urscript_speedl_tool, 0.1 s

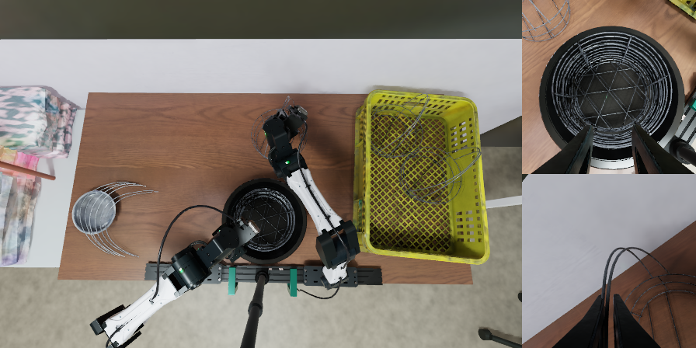R 60 838 400, 6 40 91, 77 56 -30, 8. L -57 853 8, 50 78 38, 61 0 -80, 32. Camera 1102, -1 98 22, 100 1 0

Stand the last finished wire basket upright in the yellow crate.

speedl(in_tool([0.218, -0.142, -0.161, 0.14, 0.08, 0.07]), a=5) # right
rq_move(255) # right
speedl(in_tool([0.000, 0.000, 0.000, 0.00, 0.00, 0.00]), a=5) # left
rq_move(164) # left
